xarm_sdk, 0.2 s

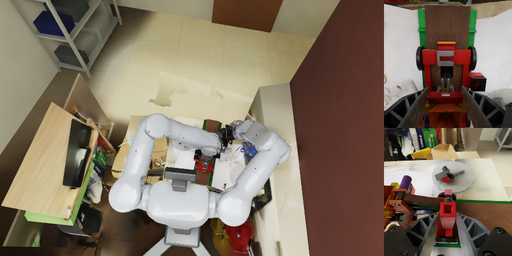R 450 -149 133, 6 70 -71, 100 -9 0, 20. L 327 -108 114, 7 -1 -100, 8 100 -1, 45. Camera -155 -47 1355, 48 3 -88, 10 -99 2
right.set_servo_cartesian([449.8, -149.1, 133.3, 180.0, -44.9, 85.0])
right.set_gripper_position(207)
left.set_servo_cartesian([326.5, -108.1, 114.3, -179.5, 3.9, 175.3])
left.set_gripper_position(464)

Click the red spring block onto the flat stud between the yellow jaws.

right.set_servo_cartesian([450.5, -149.3, 133.3, 180.0, -44.9, 85.0])
right.set_gripper_position(132)
left.set_servo_cartesian([330.0, -107.2, 114.3, -179.8, 4.2, 175.4])
left.set_gripper_position(0)
